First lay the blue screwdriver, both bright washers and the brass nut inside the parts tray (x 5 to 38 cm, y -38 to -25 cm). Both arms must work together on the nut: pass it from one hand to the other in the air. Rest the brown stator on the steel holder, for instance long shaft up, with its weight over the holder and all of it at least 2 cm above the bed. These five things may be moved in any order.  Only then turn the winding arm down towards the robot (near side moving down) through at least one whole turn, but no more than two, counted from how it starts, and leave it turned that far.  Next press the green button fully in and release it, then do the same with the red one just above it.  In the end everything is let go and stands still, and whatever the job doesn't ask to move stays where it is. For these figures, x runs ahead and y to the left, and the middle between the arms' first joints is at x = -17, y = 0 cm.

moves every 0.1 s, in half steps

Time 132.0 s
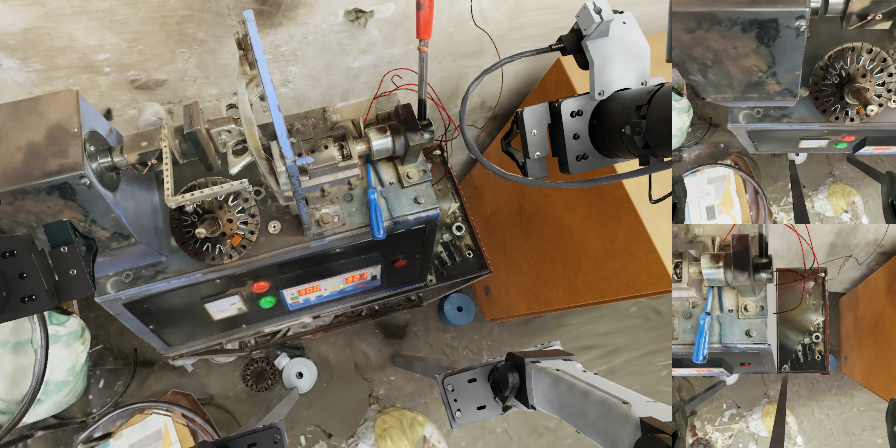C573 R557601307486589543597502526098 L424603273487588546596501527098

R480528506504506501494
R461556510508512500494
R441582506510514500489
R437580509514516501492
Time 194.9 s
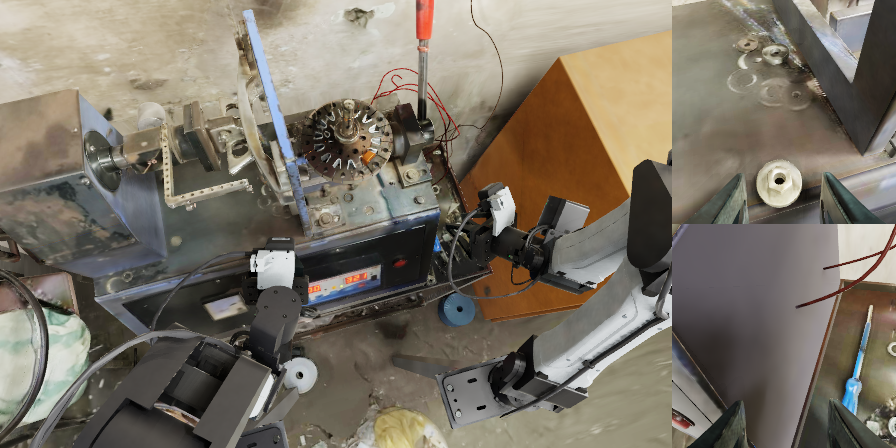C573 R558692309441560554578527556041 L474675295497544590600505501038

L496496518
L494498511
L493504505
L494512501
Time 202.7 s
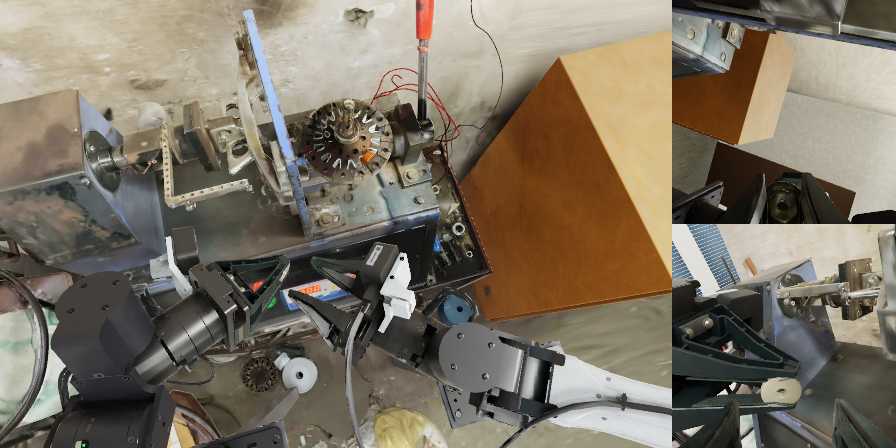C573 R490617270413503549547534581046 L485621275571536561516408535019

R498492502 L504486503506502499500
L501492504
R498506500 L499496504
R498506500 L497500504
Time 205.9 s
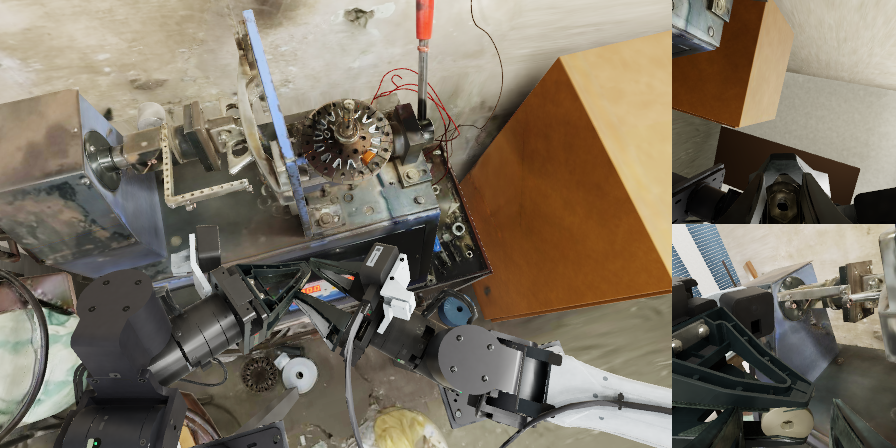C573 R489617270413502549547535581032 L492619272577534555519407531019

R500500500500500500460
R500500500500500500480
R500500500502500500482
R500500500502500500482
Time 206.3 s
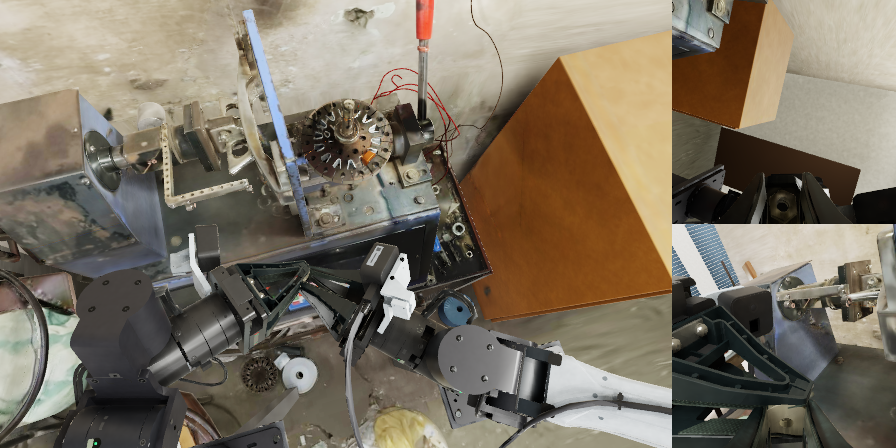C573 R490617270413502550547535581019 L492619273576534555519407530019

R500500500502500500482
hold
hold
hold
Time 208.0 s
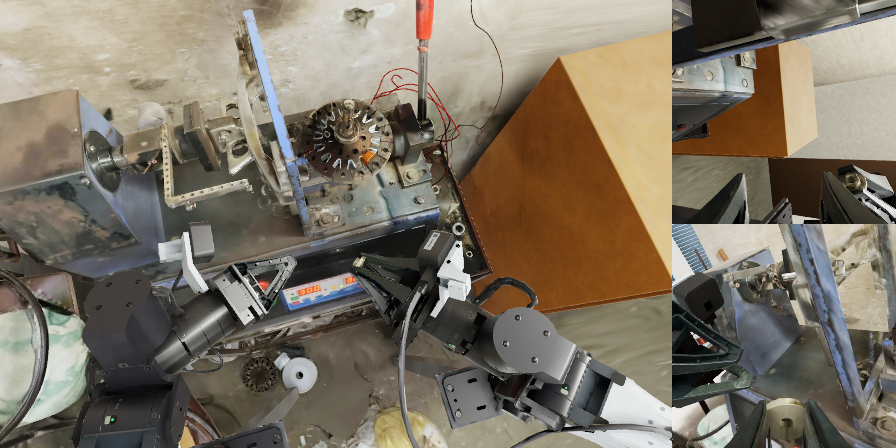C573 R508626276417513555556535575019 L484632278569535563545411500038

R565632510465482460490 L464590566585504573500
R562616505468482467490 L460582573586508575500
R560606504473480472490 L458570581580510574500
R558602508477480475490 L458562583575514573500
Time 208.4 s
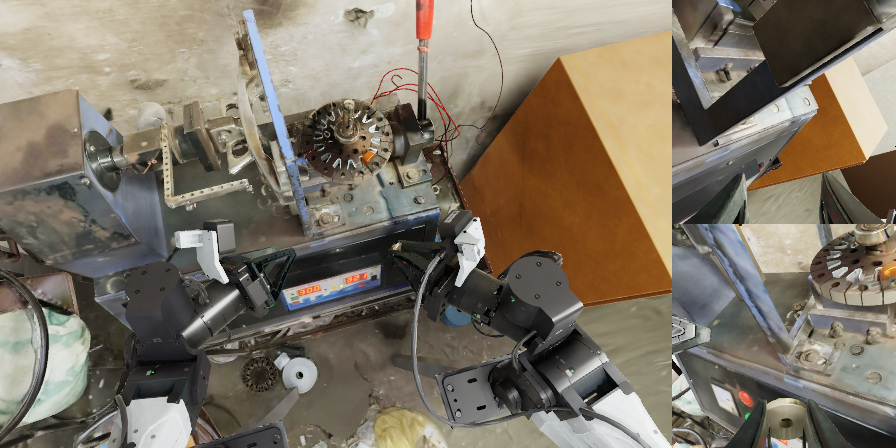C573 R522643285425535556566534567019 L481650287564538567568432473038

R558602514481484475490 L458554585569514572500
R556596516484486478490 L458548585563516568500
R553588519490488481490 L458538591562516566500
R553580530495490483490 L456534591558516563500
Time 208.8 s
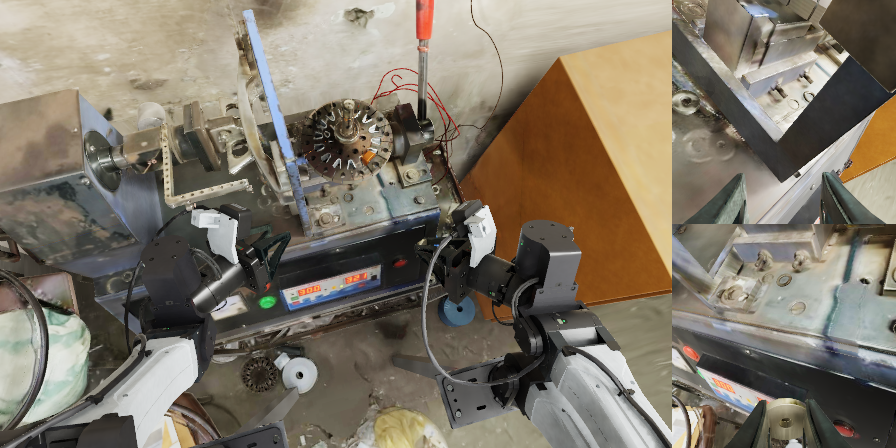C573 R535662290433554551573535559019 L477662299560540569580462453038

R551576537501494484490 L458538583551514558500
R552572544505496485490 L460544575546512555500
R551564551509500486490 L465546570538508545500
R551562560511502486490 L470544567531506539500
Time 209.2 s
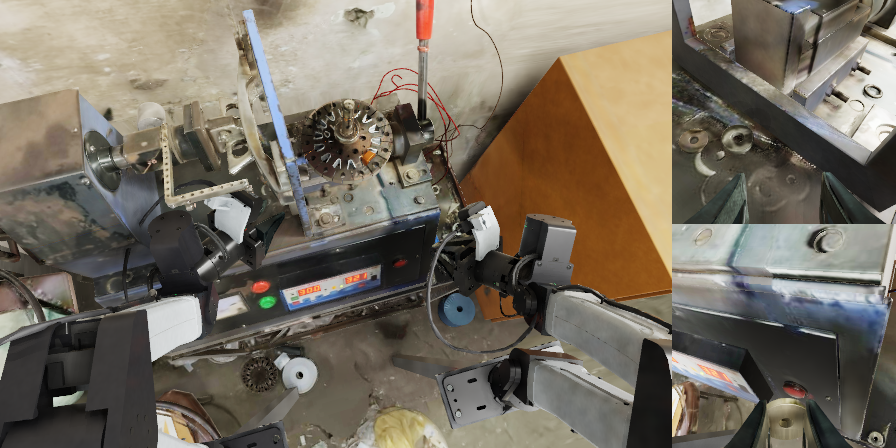C573 R544679293440565546578534553019 L473669311557540571581489442038

R553564570512504484490 L477532559521502527500
R557572579510508482490 L485520552514500519500
R559582580506510481490 L490512530510498512500
R557588577504514482490 L489512512505498507500
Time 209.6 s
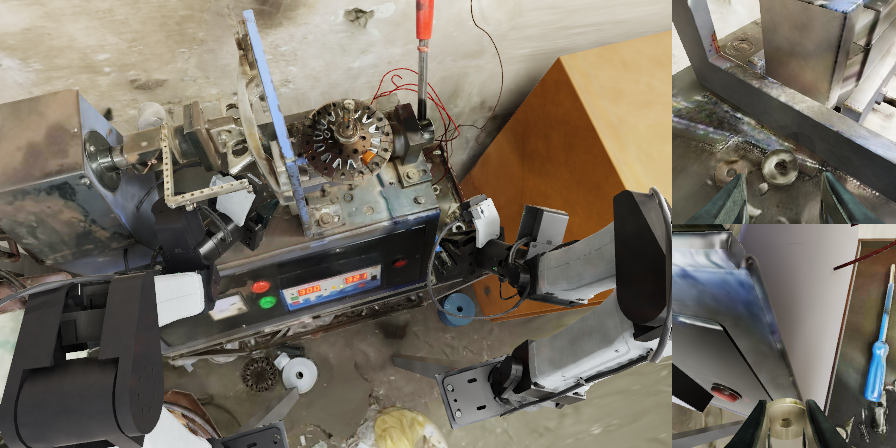C573 R552694302448571547583529548019 L471671319555539573580499440038

R556594575500514482490 L490514500501496506500
R552596572498516481490 L490516498501496504500
R548600571494516480490 L490516498
R543604568492518482490 L490514498
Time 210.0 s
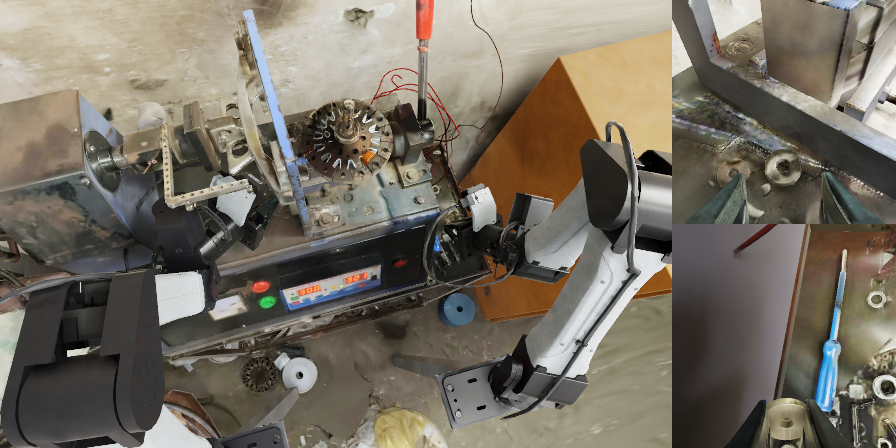C573 R560710313459577549588520542019 L471672319555539574580500440038

R538608563485518483490 L493512496
R533612558483520482490 L495508495
R523612554479518481490 L497508495
R520614551475518481490 L499508494
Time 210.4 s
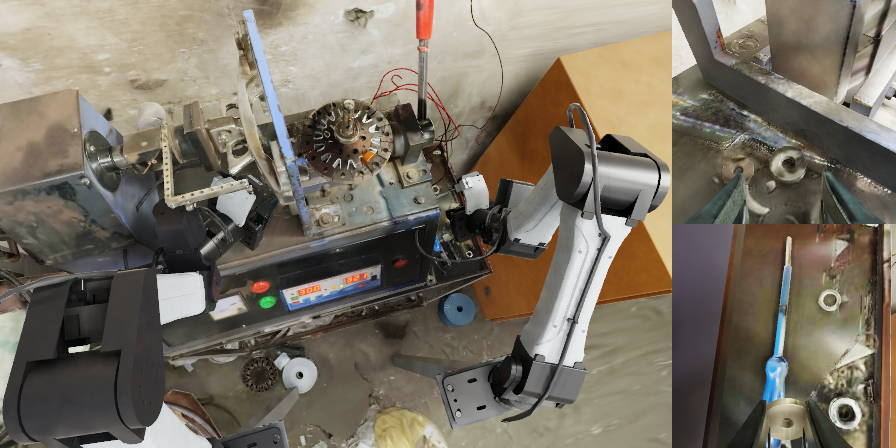C573 R565725325471581550593512536019 L470672320554539575581502441038

R516614548472518480490 L501506494
R515616546470520479490 L501504496
R508608532469518481490
R504602519470516486490
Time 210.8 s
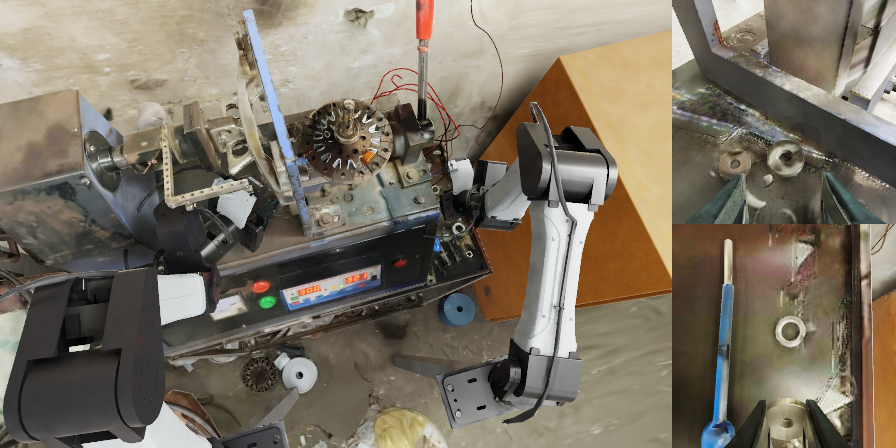C573 R568741341485587548596500529019 L470673319553540575581502441038

R499586504475512491490
R496574497478508495490
R495554483482506500490
R493536474483504503490
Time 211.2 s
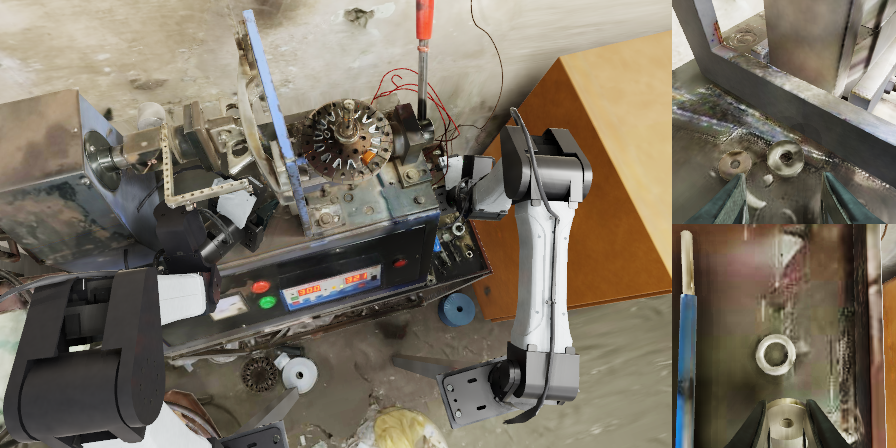C573 R568749345490589545596497526019 L470673319553540575581502441038

R494526470485504503490
R494522472485502503490
R491522474487502503490
R491520474487502503490
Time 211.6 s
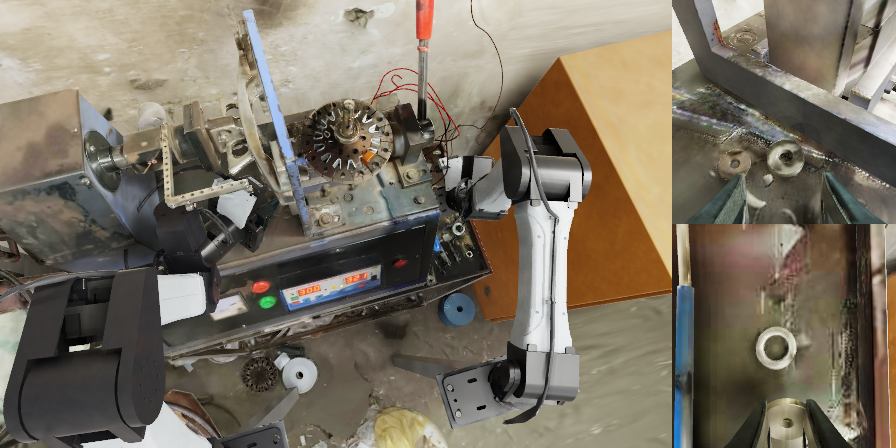C573 R568750344491590543597498526019 L470673319553540575581502441038

R492518478489502504490
R493514484491502502490
R497506493
R498500500
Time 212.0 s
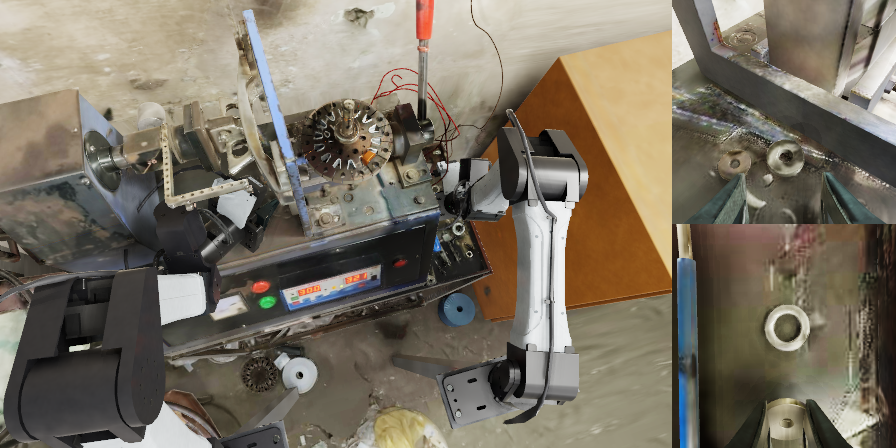C573 R567752341490592539597500525019 L470673319553540574581502441038

hold
hold
R499498504
R499498504
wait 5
R500506502 L510504510498502498500
R500514502 L520508523
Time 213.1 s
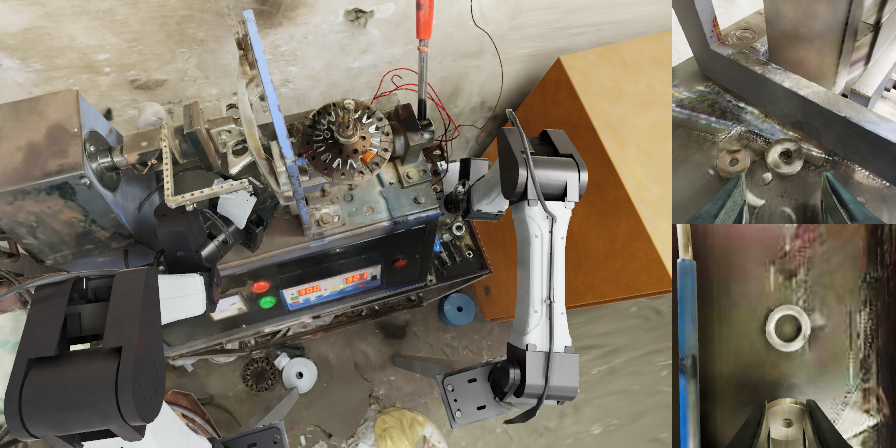C573 R567753342490592539597500525019 L470674319554541574581501441038

R500514500 L522512531
R501512496 L523506537501502496500
R501506494 L514508530
L506516520
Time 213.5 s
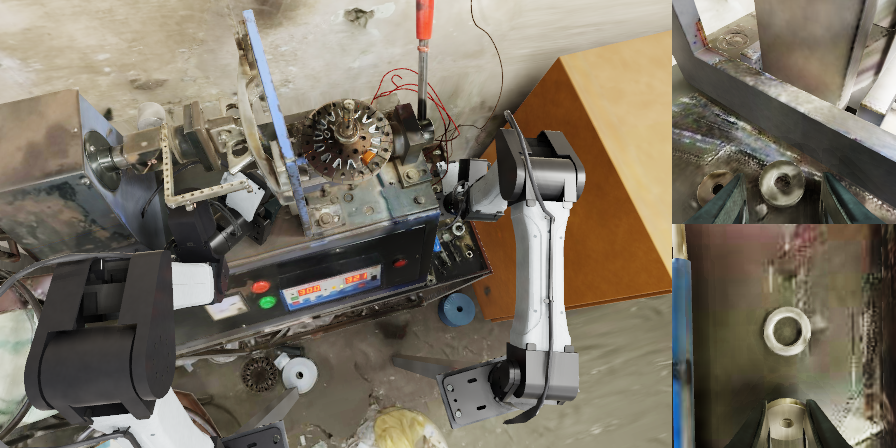C573 R567754342490592539597500525019 L474675323556539573579501439038

R500502498500500500515 L502516511
R500502498500500500515 L501516506
R500502498500500500513 L499516504494496501500
R500502498 L500516502492496500500
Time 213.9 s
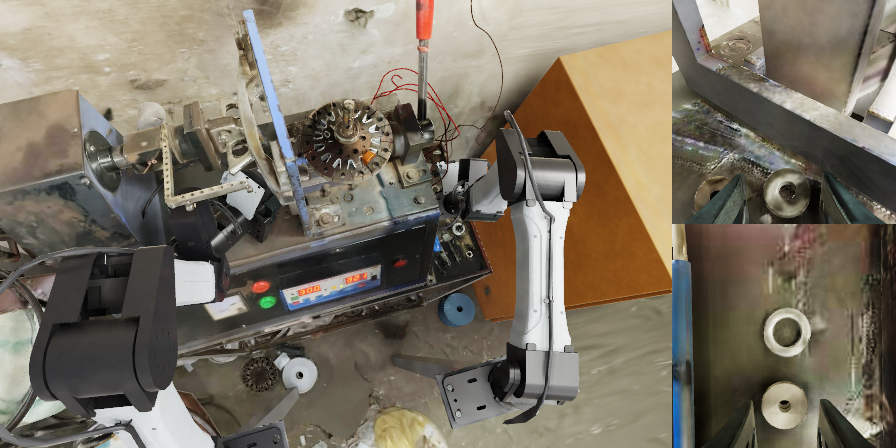C573 R567754342490591539597500525032 L474675324556537574579501439038

R501502496 L500516500494496501500
R501502496 L500514500494498501500
R501502496 L500514500494498501500
R501502496 L498514498494498501500
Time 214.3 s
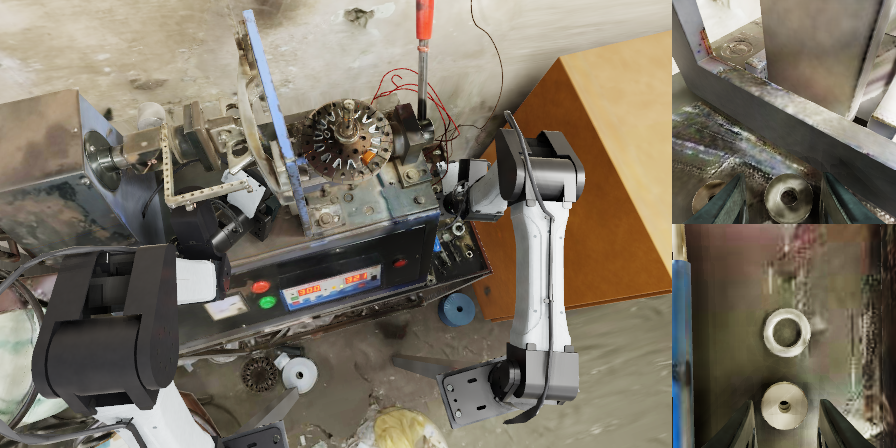C573 R567754342490591539597500525032 L474675325556537574580501440038

R501502496 L499514496494498501500
L499514494494498501500
L499514494494498501500
L499514494494498501500
L499514494494498501500
L497514493494498501500
L497512493494498501462
L499512494494498501462
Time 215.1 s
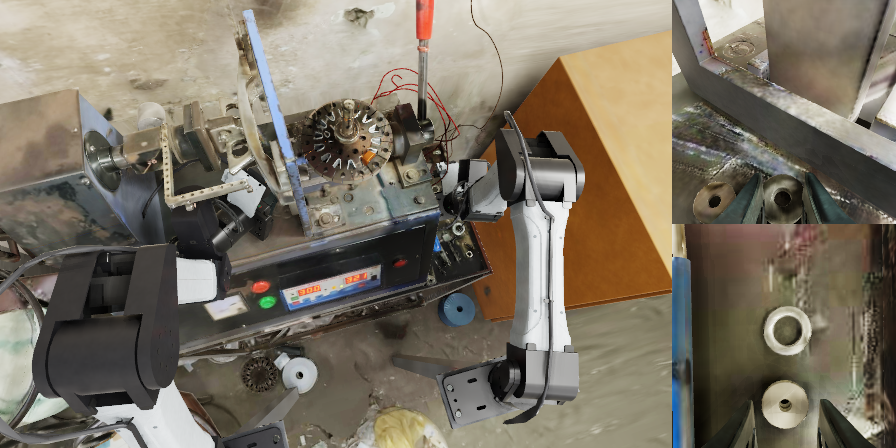C573 R567754342490592539597500525032 L474675325555537575580501440021

L499512494494500501479
L499512494494500501479
L499512494494500501479
L499512494494500501490
L499512494494500501490
L499510494
L499510494
L499510494
R498446508509496504500 L498472500502500500490
R499392514519492508500 L497436504512502501490
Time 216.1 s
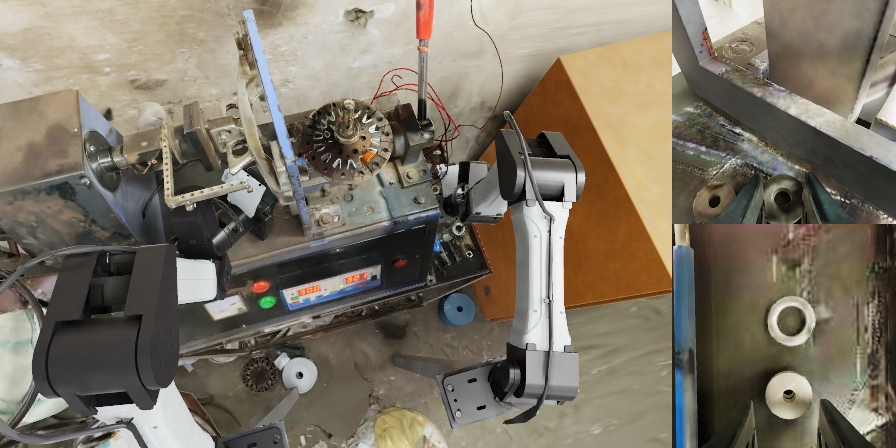C573 R567753338489592537597501525032 L474675325555538575580501440021

R496358499525486516500 L497438504510502500490
R498338510534482522500 L499444504512502501490
R498346498536480524500 L500444508516504499490
R492368468529478527500 L500444508518504500490
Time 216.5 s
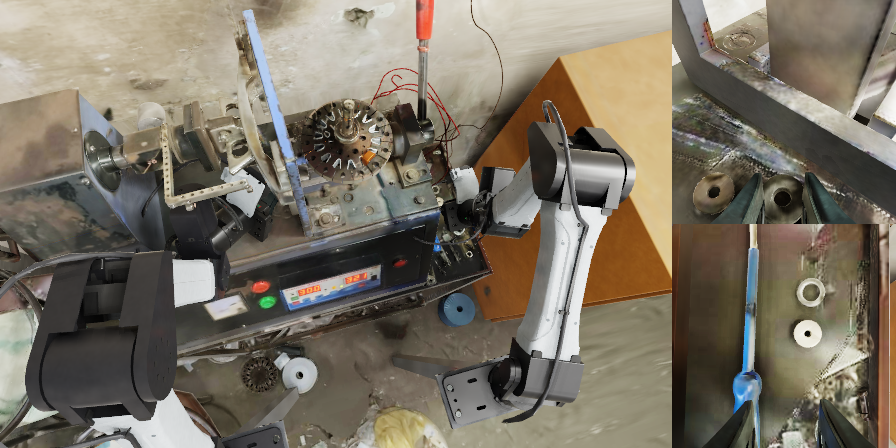C573 R567734330478588543595509530032 L474675324554541573581498441021

R479384444523476527500 L500444510518504500490
R474388439519476528500 L500444510518504500490
R468380446521476527506 L496446481513502495490
R467376452521476525506 L492458449504500489490
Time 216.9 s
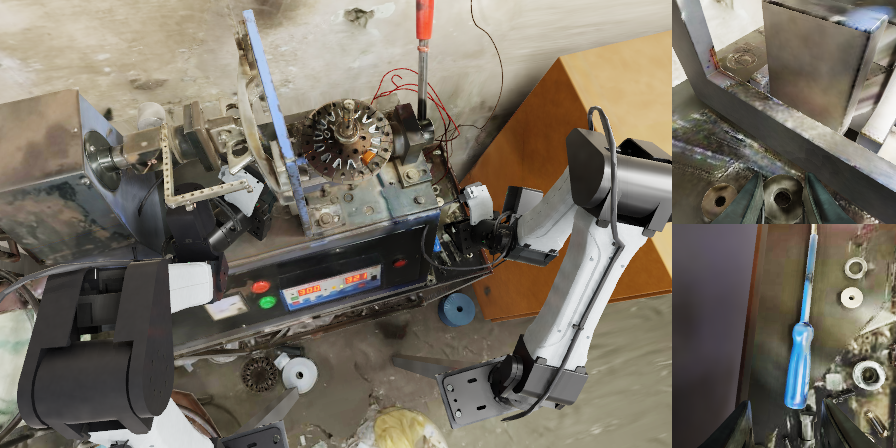C573 R564719315463582543590521538036 L474671322555539574581500441021

R461374453521476525506 L496456413491494474490
R457378450517478524500 L496446403484488460490
R450380447513480525505 L505428399477482446490
R446380444511482527500 L512418402472478439490
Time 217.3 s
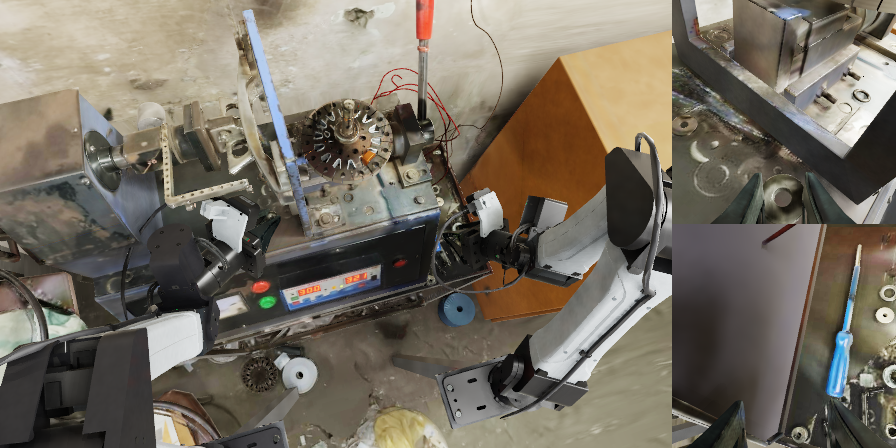C573 R558701306451574546584526547042 L474665304556537574583480448021

R441382443509484526500 L515416407461476431490
R437386442507484526500 L517424408450476426490
R431390441505484526505 L516432413441476422490
R425394439502486527505 L518442414431478420490
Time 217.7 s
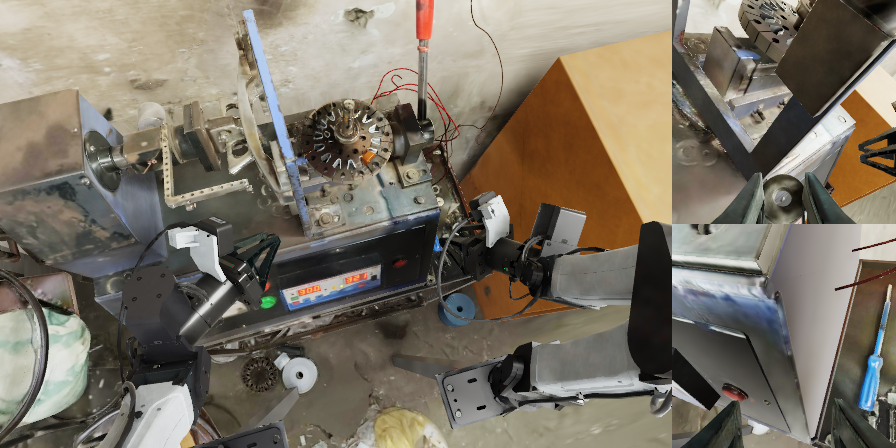C573 R551683300443566549579528555046 L476647291558529576576447462021

R421400438500488529500 L516450422425482421490
R423406441498490528500 L517454428419484420490
R426410444496494528500 L516450442414486421490
R428412446494496527500 L516430454416486421490
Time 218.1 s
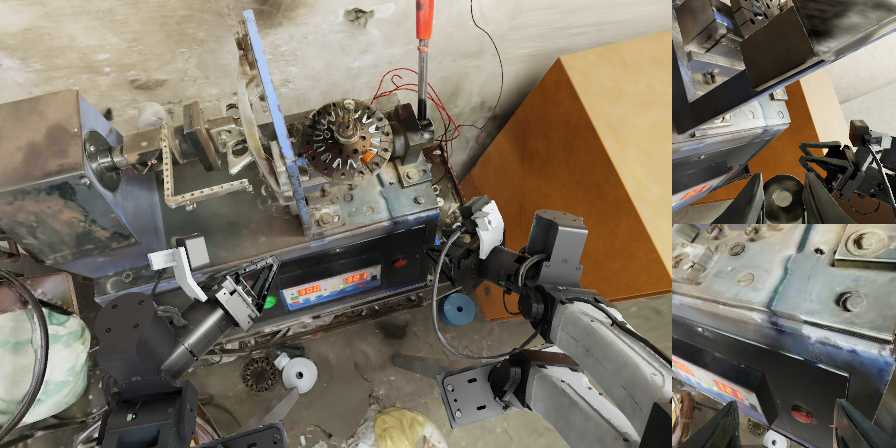C573 R540667293433555550572530563047 L479637280562531572553416490021

R425412448496498528500 L520416465421486426490
R425414449497500526500 L525414470423486431490
R427414456501504527500 L531422478434490443490
R434412466505508526500 L536428485446492454490
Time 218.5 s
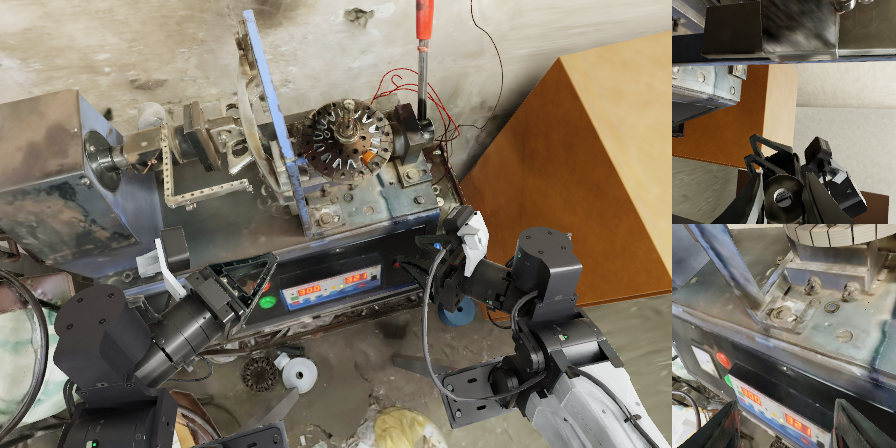C573 R527652286424543548563533571047 L481624277566533568528406518021

R436410472508512528500 L529454488464496468490
R437406479510516529500 L515474495477496481490
R436392483516518532500 L502488502488496489490
R435374488523520537500 L499486506493496494490
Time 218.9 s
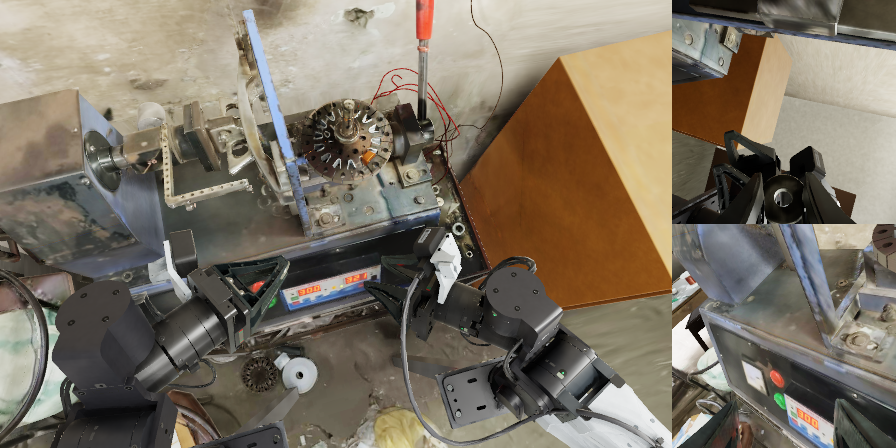C573 R513643276416534543554536576047 L485621275570534563516407533021

R434352492530522543500 L498484508
R434336494532522550500 L498482508
R435340499531520549500 L498484508
R438346503526518550500 L499490506
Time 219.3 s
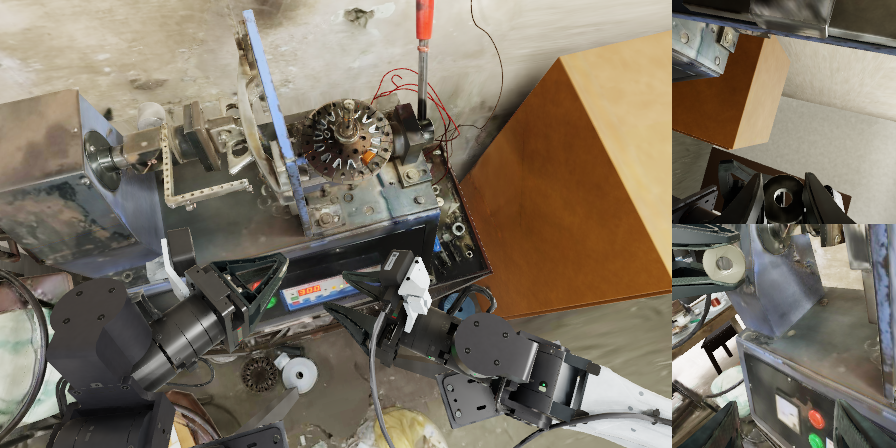C573 R498630268412520543548533581047 L485619275570534563514407534021

R446372513520516543500 L499496504
R451394518515512536500
R474408519512512531500
R489414514510510529500
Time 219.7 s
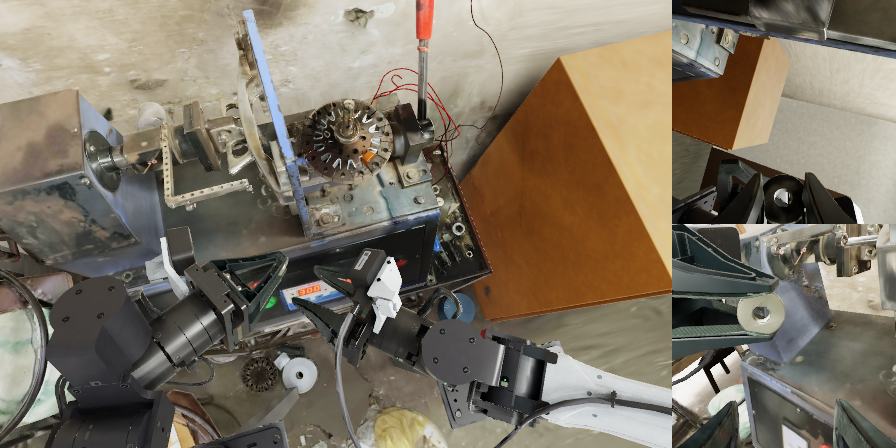C573 R490626269413514547549532581047 L485619275569534563514407534021

R498418508508508528500
R501428506507506524500
R501436506506504522500
R501440504506504520500
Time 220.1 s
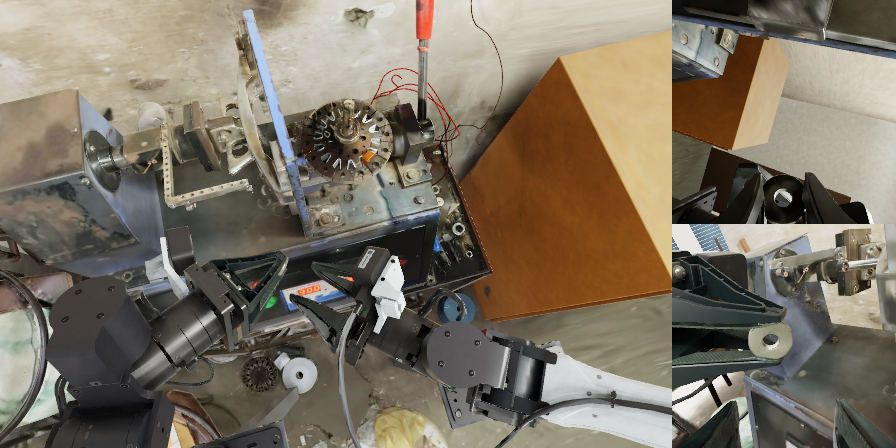C573 R489622270413509548548533581047 L485619275569534563514407534021

R501446504505504517500
R504464503504502511500
R504482501
hold
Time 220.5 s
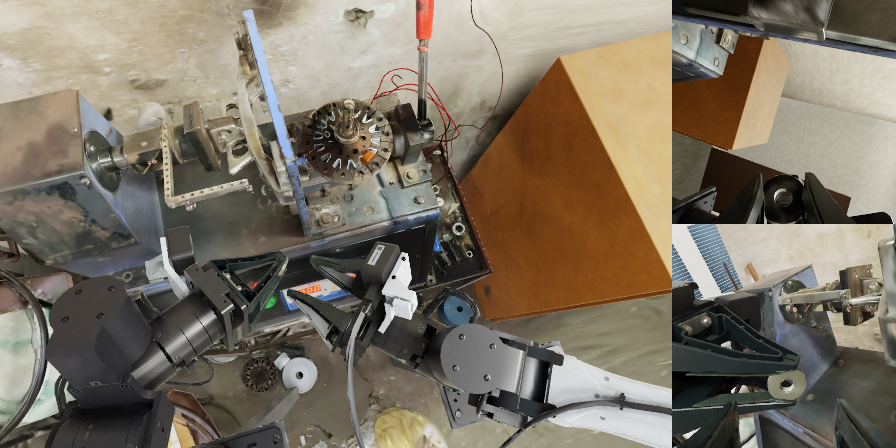C573 R490616270413501549547535581047 L485619275569534563514407534021

R500506500
R500508500
R500508500
R500508500
R500508500
R500508500
R498508500
R498506500
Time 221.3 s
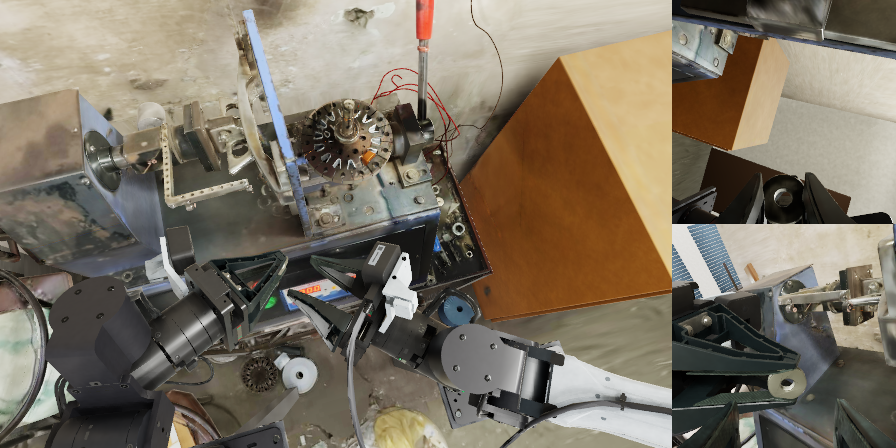C573 R490616270413501549547535581047 L485619275569534564514407534022

R498506500
R498504500
hold
hold
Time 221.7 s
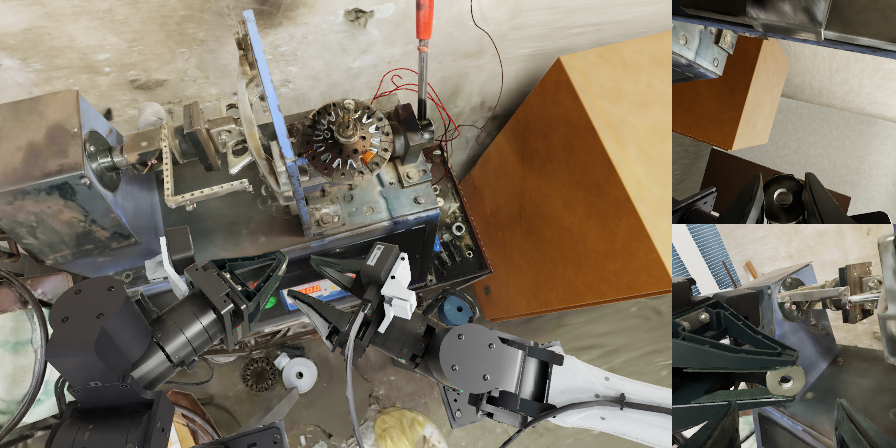C573 R490616270413502549547535581047 L485619275569534564514407534022

hold
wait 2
R500498500500500500495 L511500494502506500490
R500500500500500502495 L523500488502510500490
L532500484500514500490
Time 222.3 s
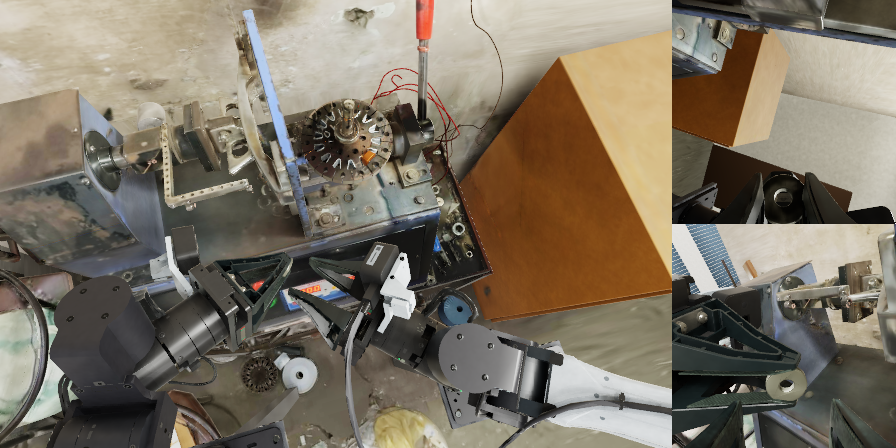C573 R490617270413503549547535581043 L487619275571534561515407533022

L534500483500516500490
L530502484500514500490
L528502483500512500490
L519502490500508500490
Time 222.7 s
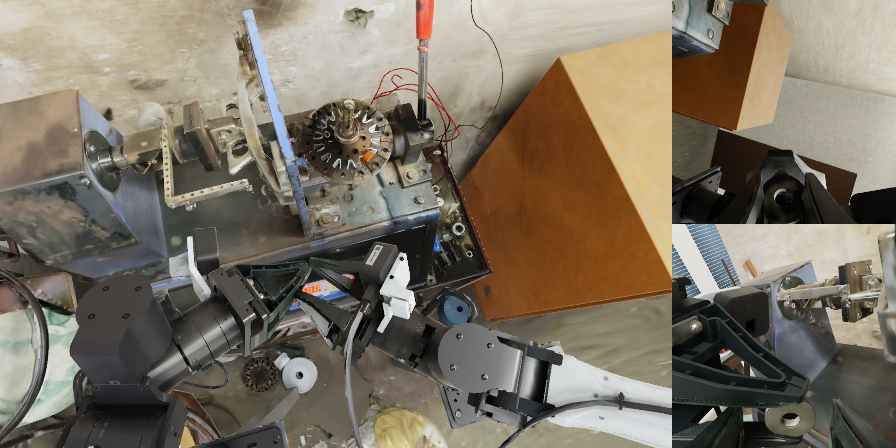C573 R490617270413502549547535581043 L492619272576534556518407532022

L509502494
hold
hold
R502500500500500500460
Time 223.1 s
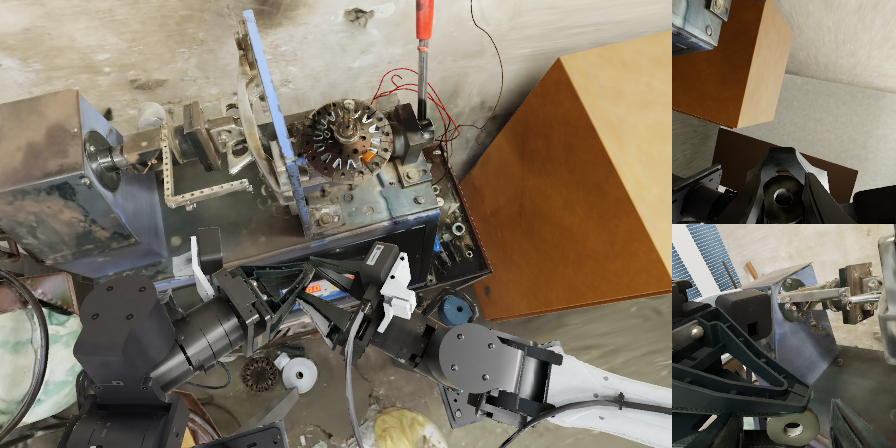C573 R490616270413502549547535581043 L492618272576534555518407531022

R502502500500500500460 L501502496
R499502496500498500477 L503504495
R499500496500500500480 L503504495
R501500496500500500480 L503504495
R500500498500500500480 L503504495
R499500496 L503504495
L503504495
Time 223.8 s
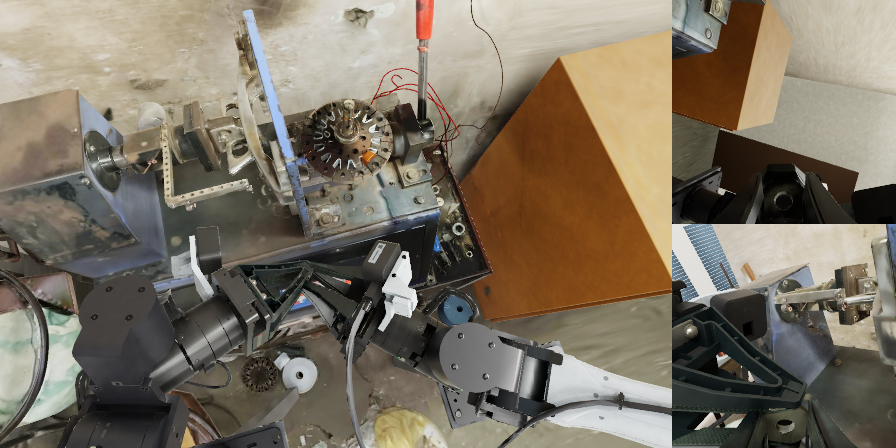C573 R490616271414502551548535580021 L492618272576533556519407531022

L503504495
L503504496
L503504496
L503504496
L503504496
L503504496
L503504496498502498518
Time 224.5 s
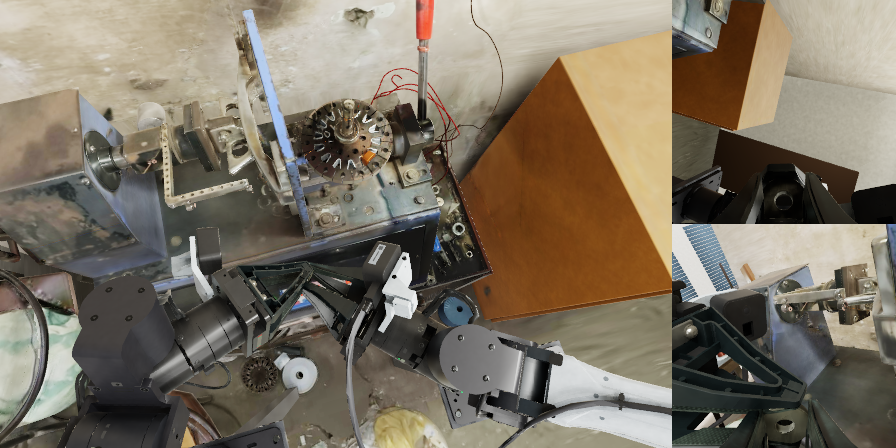C573 R490616270414502551548535580021 L492618272576533556519407531022

L503504496498502498518
L503504496498502498516
L495504503
R501500504 L492502507
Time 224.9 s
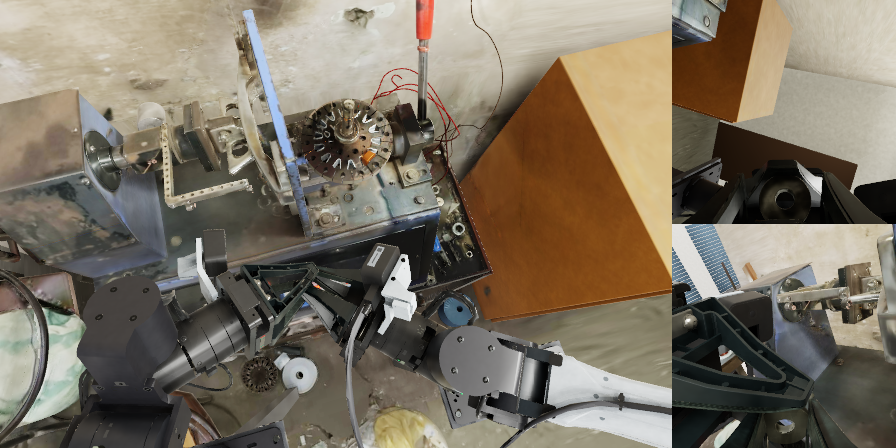C573 R490616270413502550547535581021 L494618271578533553518407531039

R501500504 L492502507
R533530499494498489490 L471502500507510516500
R563558491488496479490 L450506494512524531500
R585588502482496470490 L438494501520534551500
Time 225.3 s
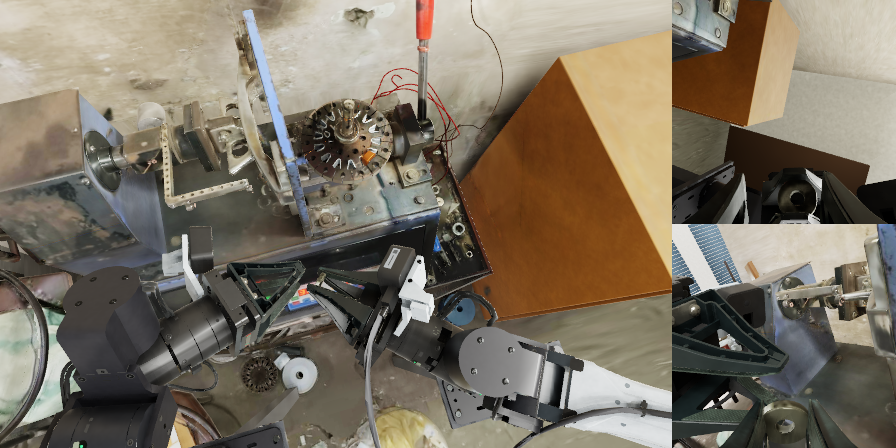C573 R496616269413502549546535581021 L488619272576538553527408528039

R587616516475496462490 L448488505525544565500
R580640529471496455490 L460488498530552572500
R574654526465492452490 L460490494531554576500
R571644521466488456490 L456490497530552580500
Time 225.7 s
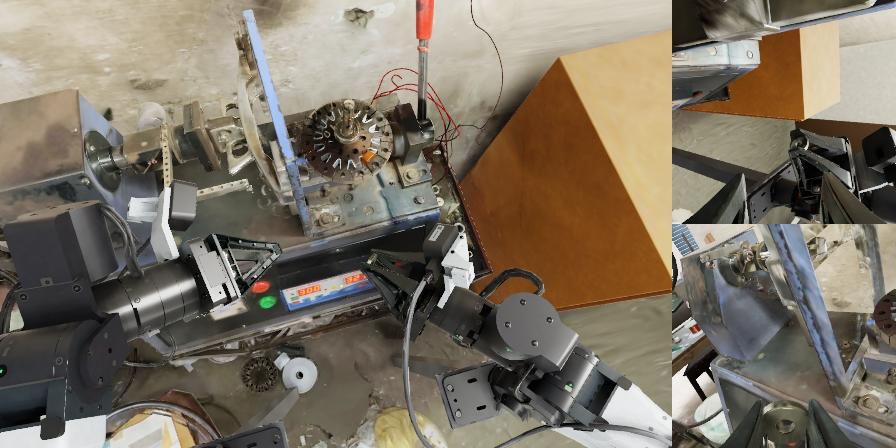C573 R511630278418519554558536573021 L481614277571555544559419505039

R568632516469486461490 L448494503528552581500
R566622516475486464490 L444494505525552583495
R564618516478486467490 L441494506524552583495
R563614519482488470490 L441494508524550583494
